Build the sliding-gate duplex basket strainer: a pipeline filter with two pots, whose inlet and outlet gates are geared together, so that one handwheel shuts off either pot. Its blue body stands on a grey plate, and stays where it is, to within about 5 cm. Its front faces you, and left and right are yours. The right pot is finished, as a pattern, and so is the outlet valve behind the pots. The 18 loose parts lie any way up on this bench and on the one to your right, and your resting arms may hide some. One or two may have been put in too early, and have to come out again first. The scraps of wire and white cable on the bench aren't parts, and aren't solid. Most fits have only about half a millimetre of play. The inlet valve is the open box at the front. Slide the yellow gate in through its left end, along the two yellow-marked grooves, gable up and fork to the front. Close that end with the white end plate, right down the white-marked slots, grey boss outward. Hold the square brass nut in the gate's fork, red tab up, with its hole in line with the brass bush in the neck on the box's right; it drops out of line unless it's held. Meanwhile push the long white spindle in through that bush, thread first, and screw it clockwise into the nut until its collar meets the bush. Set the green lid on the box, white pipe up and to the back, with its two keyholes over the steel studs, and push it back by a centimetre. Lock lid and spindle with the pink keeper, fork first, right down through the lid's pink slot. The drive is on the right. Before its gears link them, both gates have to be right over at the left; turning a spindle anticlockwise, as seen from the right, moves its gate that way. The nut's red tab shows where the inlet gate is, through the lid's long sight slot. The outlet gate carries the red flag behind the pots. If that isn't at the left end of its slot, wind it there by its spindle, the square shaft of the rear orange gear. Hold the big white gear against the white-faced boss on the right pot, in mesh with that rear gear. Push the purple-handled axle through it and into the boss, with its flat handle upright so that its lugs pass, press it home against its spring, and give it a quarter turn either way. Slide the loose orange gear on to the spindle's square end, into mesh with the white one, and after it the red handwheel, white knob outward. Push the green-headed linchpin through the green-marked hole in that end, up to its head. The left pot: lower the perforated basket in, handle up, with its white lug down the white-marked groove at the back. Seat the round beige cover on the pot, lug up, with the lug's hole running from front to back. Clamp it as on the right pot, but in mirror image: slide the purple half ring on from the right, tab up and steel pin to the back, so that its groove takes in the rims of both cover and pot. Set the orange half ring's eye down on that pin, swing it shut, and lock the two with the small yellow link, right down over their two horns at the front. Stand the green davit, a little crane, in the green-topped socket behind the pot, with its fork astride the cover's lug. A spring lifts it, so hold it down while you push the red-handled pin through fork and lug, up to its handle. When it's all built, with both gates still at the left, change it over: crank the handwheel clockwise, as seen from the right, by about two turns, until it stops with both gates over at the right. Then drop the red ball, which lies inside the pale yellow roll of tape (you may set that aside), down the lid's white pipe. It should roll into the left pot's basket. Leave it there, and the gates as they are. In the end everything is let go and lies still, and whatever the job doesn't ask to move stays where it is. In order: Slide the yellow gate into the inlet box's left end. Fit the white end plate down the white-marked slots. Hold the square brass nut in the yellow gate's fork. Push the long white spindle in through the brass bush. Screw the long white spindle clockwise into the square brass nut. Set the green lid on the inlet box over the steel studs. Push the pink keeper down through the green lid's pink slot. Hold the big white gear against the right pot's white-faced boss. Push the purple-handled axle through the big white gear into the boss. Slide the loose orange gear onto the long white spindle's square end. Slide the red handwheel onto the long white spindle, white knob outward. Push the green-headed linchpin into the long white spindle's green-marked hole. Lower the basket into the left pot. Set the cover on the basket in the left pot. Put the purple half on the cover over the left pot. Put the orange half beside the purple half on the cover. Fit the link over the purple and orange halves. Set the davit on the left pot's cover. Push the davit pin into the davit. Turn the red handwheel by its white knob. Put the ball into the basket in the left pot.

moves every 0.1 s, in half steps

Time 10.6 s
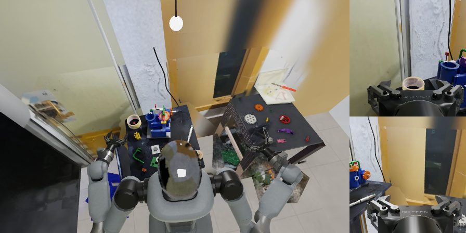C557 R608756384457524587589497545102e590773253 L403762396516528595599499483102e404767239

L502502502500502500500e494496501
L507510505498508500500e476484501
L513526509496516500500e452466504
L513538511494524501500e432450508
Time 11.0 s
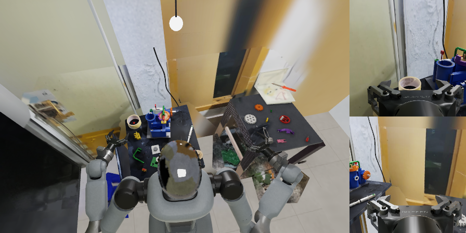C557 R608756384457524587589497545102e590773253 L406764397525529593597499474102e397762240

L513550511492528501500e417434516
L509558509492532501500e406418525
L508566503490536501500e400406540
L498572500488536503500e402398556
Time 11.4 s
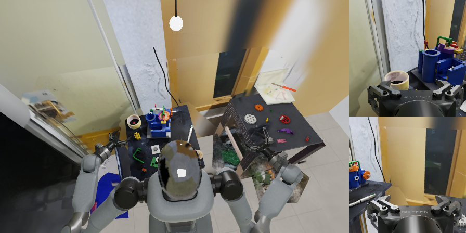C557 R608756384457524587589497545102e590773253 L410774399547533582587499450102e378745247

L494572499487536506500e406392573
L490568497487536506500e416392590
L486562498489536507500e430394605
L480560498489536509500e445402615
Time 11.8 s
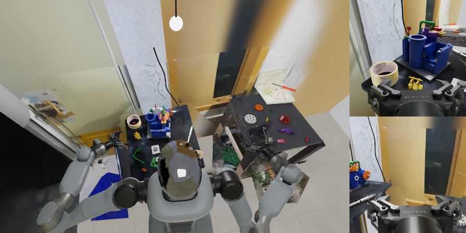C557 R608756384457524587589497545102e590773253 L411785398567540563569497428102e361723266

L480552502491534511500e460412621
L480546504493532511500e476424620
L484540504495532511500e489440614
L487532508497528510500e498454601
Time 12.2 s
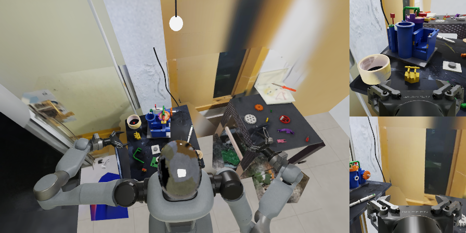C557 R608756384457524587589497545102e590773253 L410793399577547543549499413102e356708290

L491524509497522510500e504464584
L491518505499516508500e505474560
L493508505500510504500e504486536
L494508501e502496514
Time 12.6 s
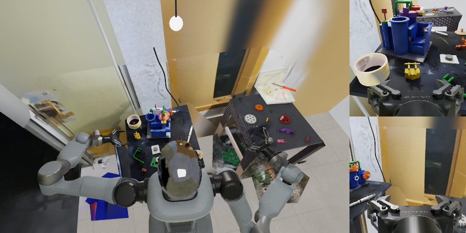C557 R608756384457524587589497545102e590773253 L409795400579550534540500408102e357703302

L498506498
hold
hold
hold
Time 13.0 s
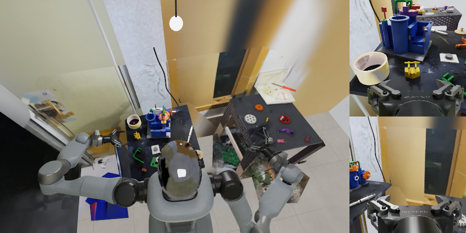C557 R608756384457524587589497545102e590773253 L409796400579551534540500408102e357703302

L508504503500500500460
L515508506500500500460
L521510508500500500460
L521512508498500500466
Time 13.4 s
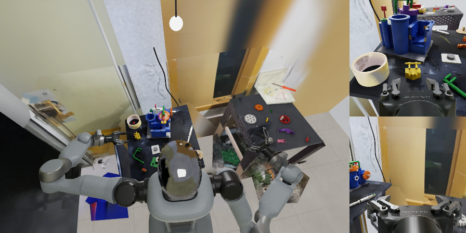C557 R608756384457524587589497545102e590773253 L411797402579551535540500408055e357703305

L521514506498500498478
L521514506498500498489
L525520507
L534522512
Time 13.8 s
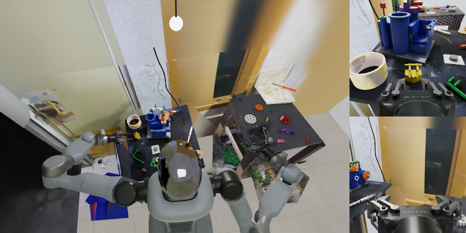C557 R608756384457524587589497545102e590773253 L416800404579551534540499408039e358702309

L527518507
L517510504
L508506503
L506502501
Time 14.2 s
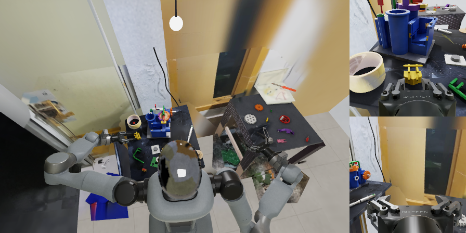C557 R608756384457524587589497545102e590773253 L419803405579551534540499408039e359702312

L504500502500500500470
L502500502502500500470
L502500502500500500480
L502500500500500500486
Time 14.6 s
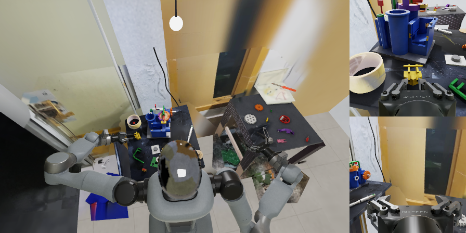C557 R608756384457524587589497545102e590773253 L419803405579550534540499408024e359702313

L500500500500502500486
L500500500500502500486
L500492500
L500482500
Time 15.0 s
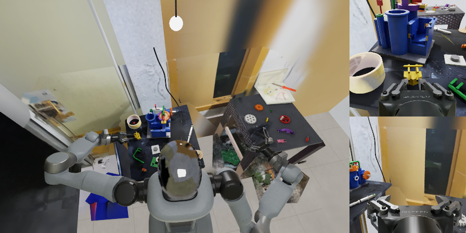C557 R608756384457524587589497545102e590773253 L419802405579551533539499408024e359702311

L500440502
L502404502
L507386505
L508386503
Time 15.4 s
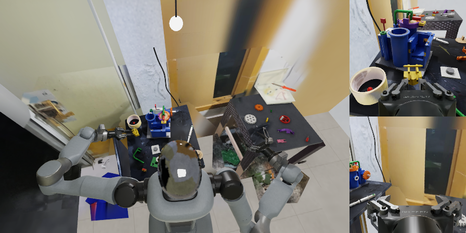C557 R608756384457524587589497545102e590773253 L419784404579551533540498408024e357702301

L506388503
L505388506
L504432504
L504476504
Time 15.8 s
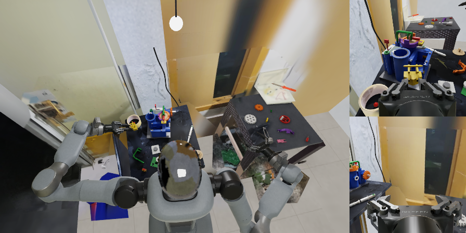C557 R608756384457524587589497545102e590773253 L419768405579550534539499408024e356704293

hold
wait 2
L504504498500502502490e500500498
L508512497501506510490e501494506
L516522496504514520490e502484518
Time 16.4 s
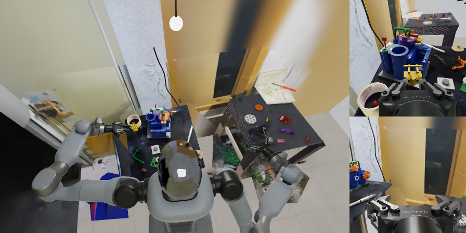C557 R608756384457524587589497545102e590773253 L420770404578555531536502407024e356703295

L524530495507520529490e503474530
L525540493510528537490e506468538
L525544491513534543490e509462545
L524544495515540547490e512456551
